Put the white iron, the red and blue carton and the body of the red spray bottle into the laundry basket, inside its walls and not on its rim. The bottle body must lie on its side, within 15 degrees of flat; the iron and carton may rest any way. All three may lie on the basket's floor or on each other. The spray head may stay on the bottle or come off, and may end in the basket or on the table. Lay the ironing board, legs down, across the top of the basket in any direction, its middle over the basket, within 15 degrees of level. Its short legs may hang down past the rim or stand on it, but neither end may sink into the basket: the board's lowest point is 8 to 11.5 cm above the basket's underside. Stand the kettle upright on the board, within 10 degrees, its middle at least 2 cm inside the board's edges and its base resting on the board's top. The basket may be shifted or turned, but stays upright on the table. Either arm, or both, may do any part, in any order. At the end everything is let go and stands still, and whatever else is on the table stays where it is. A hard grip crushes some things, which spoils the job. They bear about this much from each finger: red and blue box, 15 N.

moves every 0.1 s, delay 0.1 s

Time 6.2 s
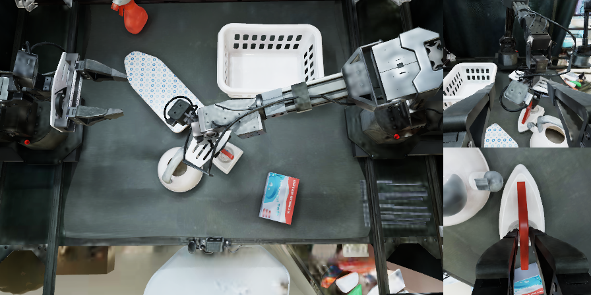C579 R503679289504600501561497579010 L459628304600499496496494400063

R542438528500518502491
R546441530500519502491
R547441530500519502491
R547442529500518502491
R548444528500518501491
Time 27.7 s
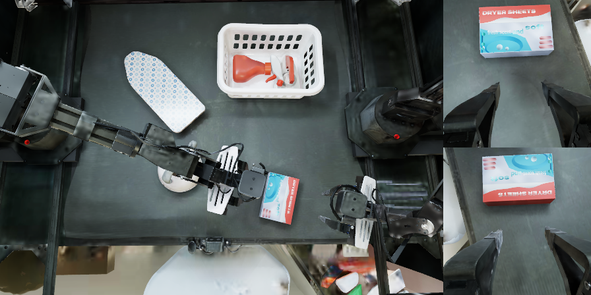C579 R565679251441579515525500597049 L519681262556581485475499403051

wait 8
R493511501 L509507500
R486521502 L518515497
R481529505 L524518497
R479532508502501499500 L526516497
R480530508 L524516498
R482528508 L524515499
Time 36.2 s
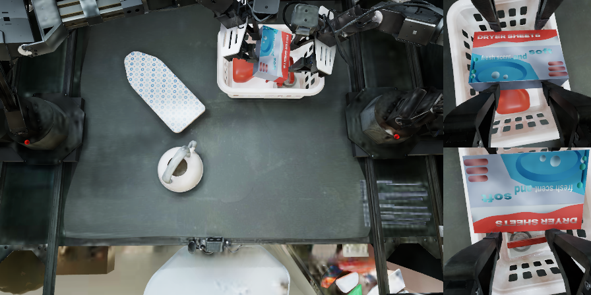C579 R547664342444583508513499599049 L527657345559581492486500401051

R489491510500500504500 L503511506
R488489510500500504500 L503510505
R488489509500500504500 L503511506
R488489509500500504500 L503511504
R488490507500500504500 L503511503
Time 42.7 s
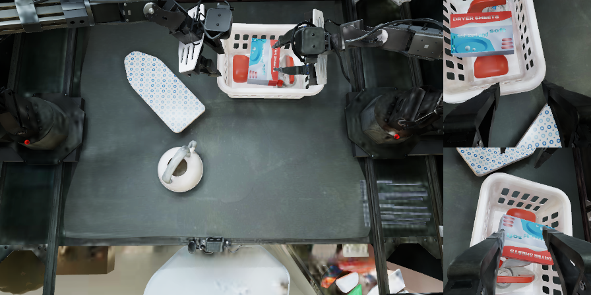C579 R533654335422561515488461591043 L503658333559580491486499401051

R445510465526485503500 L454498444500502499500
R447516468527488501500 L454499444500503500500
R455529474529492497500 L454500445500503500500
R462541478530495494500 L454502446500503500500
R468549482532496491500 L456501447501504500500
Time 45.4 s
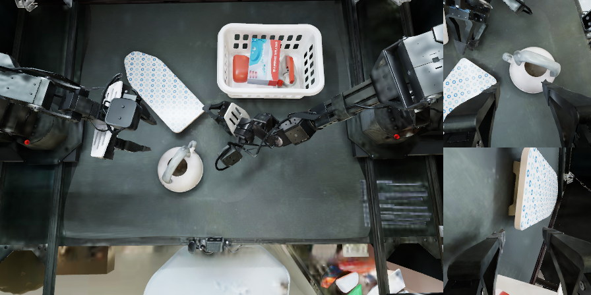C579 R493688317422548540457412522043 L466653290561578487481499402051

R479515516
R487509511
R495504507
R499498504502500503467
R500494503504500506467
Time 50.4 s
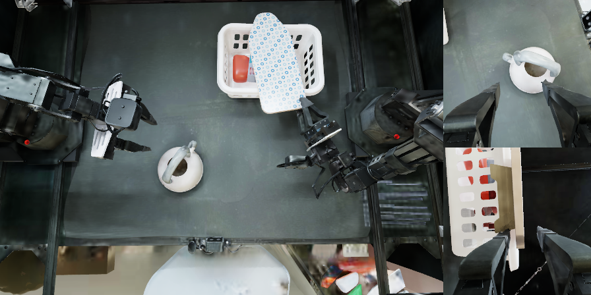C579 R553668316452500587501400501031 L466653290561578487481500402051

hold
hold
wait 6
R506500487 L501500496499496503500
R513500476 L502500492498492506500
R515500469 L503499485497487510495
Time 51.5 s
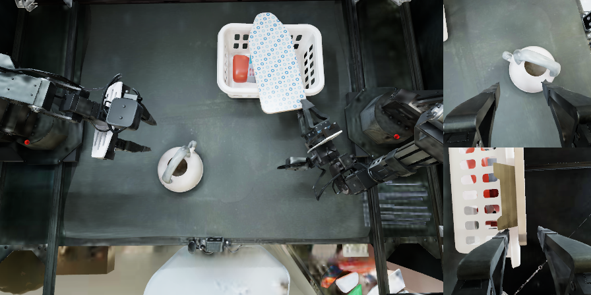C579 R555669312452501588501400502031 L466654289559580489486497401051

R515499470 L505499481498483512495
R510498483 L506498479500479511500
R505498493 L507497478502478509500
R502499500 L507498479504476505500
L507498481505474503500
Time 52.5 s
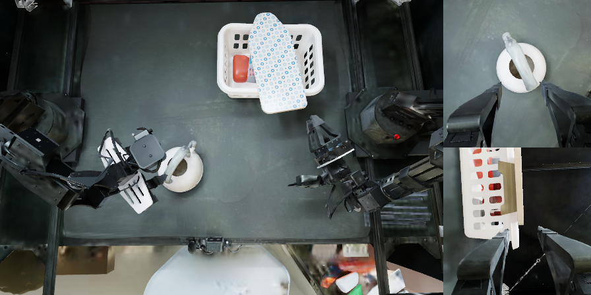C579 R559669305451501587500400501031 L469659273540585534559504420047

L505512492517473483500
L504508494514480484500
L504503497512487486500
L504499500507493491500
L502496501504497495500
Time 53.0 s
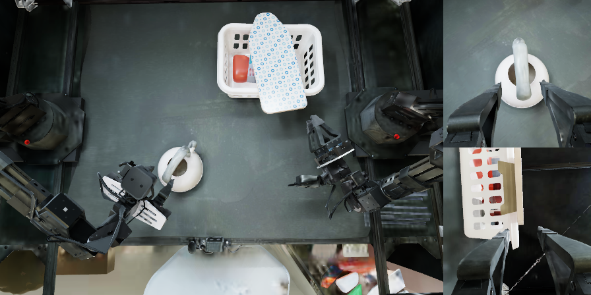C579 R559668305451501587500400501031 L470665270539568562583504444047

L502494501502499497500
L502494501
L501494501
L501494502
L501495500
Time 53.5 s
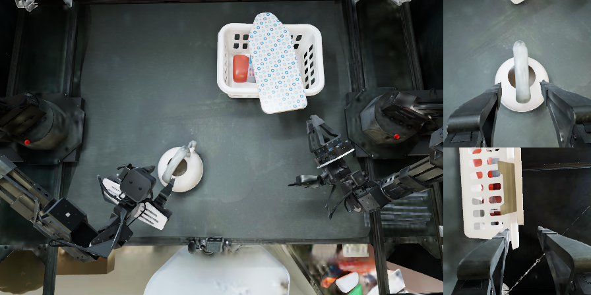C579 R559668305451501587500400501031 L471665271540565565584503446047

L501496500
L500497500
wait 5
L506505507499499500500
L512513514
L514519520
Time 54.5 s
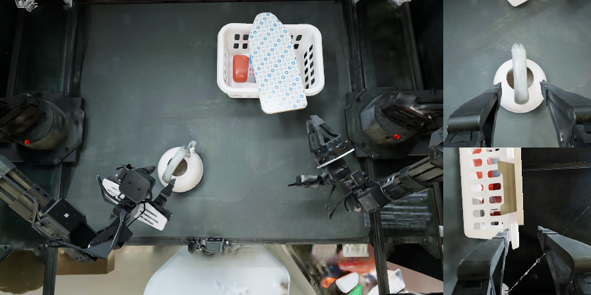C579 R559668305451501587500400501032 L472664271541565564584501445047

L514522524
L511523522
L509523521502499502500
L505518515
L502513510502499502500
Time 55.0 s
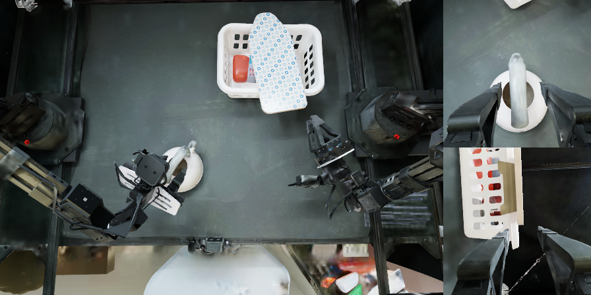C579 R559668305451501587500400501032 L477670278541565564584500446047

L499510506
L499509505502499502500
L498508506502499503460
L499507505501499502460
L499506504501499502469
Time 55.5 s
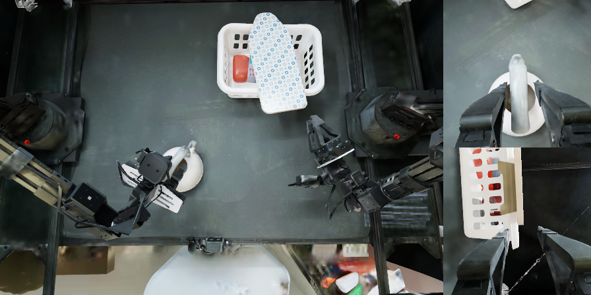C579 R559668305451501587500400501032 L478671279541565564584500446021

L499505504501499502480
L499505504501499502480
L499505504501499502480
L499505503
L499505503
L499505504
L499505503
L499505503
L499505503
L499505503
L498505503
L499504503
L499491504
L499478503
L508462511499501501490
L518450516498503499490
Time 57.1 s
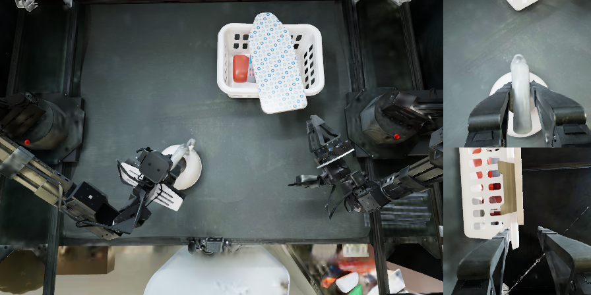C579 R559668305451501587500400501032 L477669280539565566584505446021

L527445525498504497490
L531444528498504497490
L533444529498505497490
L534443530498506497490
L535449531498506496490
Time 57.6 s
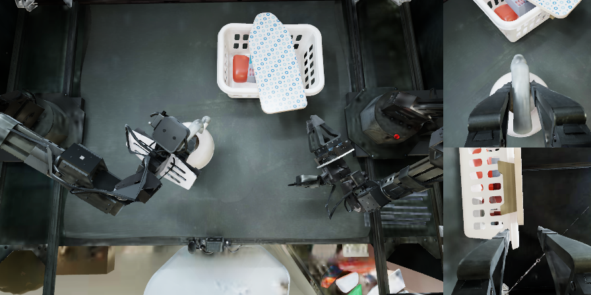C579 R559668305451501587500400501032 L488650292542566563580506440021

L537453533498506496490
L539465536498506496490
L542472539498506496490
L546484542498506497490
L548490543498506498490
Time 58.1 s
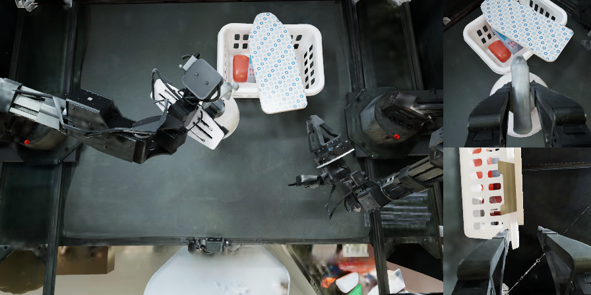C579 R559668305451501587500400501032 L506636310549566557574504432021

L548492543498506498490
L548492543499506497490
L549492543499506497490
L548491543499506496490
L548490543499506496490
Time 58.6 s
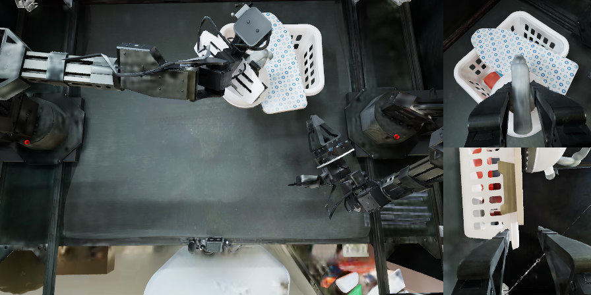C579 R559669305451501587500400501032 L524638329552568552568504427021

L548488543499507496490
L542493537499506496490
L536497531499504496490
L523501516499503496490
L512504505500502496490
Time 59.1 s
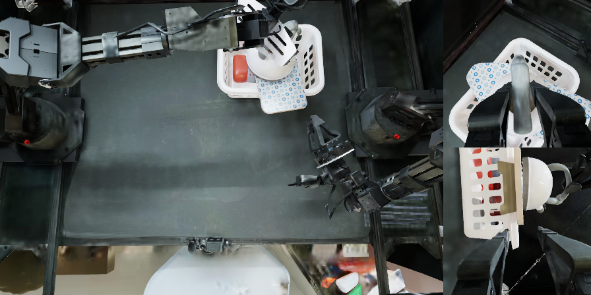C579 R559669305451501587500400501032 L540640346556568547562503422021

L506503499500502497490
L503502499
L501502499499500499525
L500502499498500499525
L501501498499501499519
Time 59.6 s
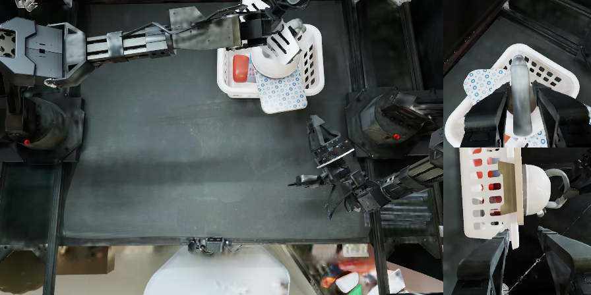C579 R559669305451501587500400501032 L542643347558567547561502421042

L502494498
L501493499
L500493501
L500494501
L500494499
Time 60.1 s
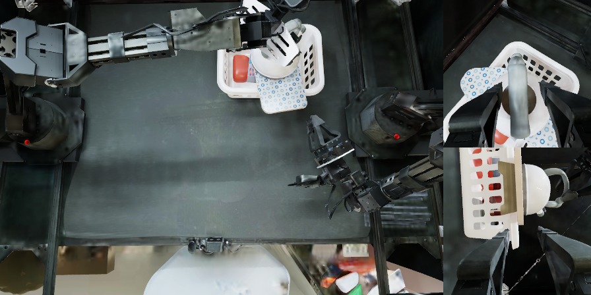C579 R559669305451501587500400501032 L543643347559567546561501421045

L499495500
L500494500
L499495500
L499495500
L499496500
hold
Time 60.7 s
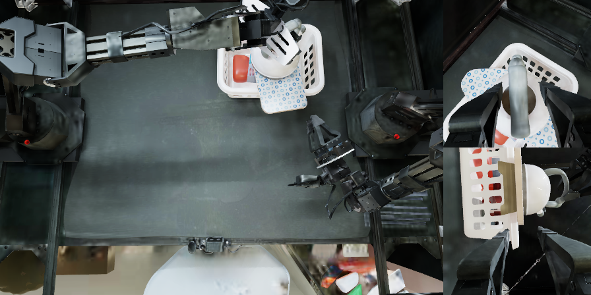C579 R559669305451501587500400501032 L543642347559566546561501421045

hold
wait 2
L493490494
L485480489
L475473481
L469471476
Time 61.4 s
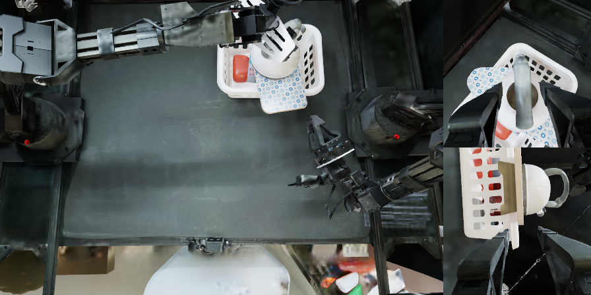C579 R559669305451501587500400501032 L539637346559566547562501421045

L456477475
L445484477
L451491483
L463497487
L482504490
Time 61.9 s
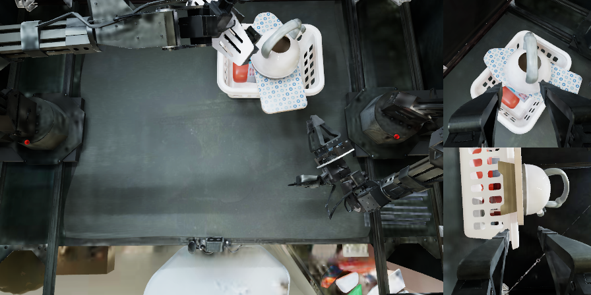C579 R559669305451501587500400501032 L517626338560565547562500421045

L495507493
L501508494
L503509495
L503507495
L503507495
L503507495
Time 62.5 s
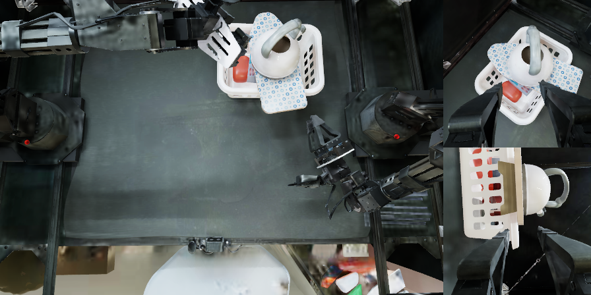C579 R559669305451501587500400501032 L515626337560565547561500421045

L503506497
L502507499
L502506500
L501502500
hold
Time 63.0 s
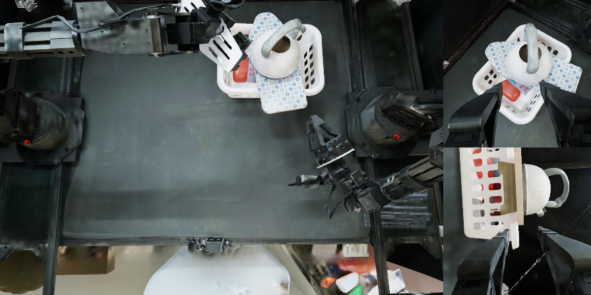C579 R559669305451501587500400501032 L515627336559566546561501421045

hold
hold
hold
hold
hold
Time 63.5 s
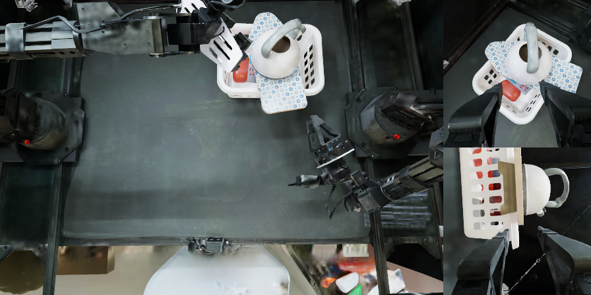C579 R559669305451501587500400501032 L515627336559566546561501421045

hold
hold
hold
hold
hold
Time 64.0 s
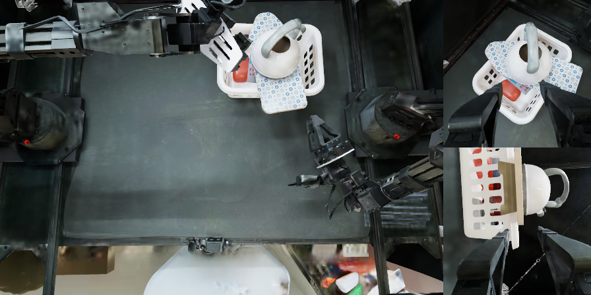C579 R559669305451501587500400501032 L515627336559566546561501421045

hold
hold
hold
hold
hold
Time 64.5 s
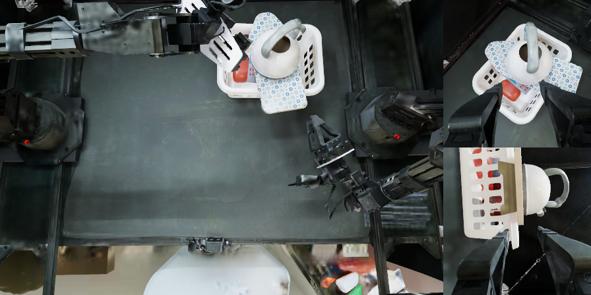C579 R559669305451501587500400501032 L515627336559566546561501421045

done
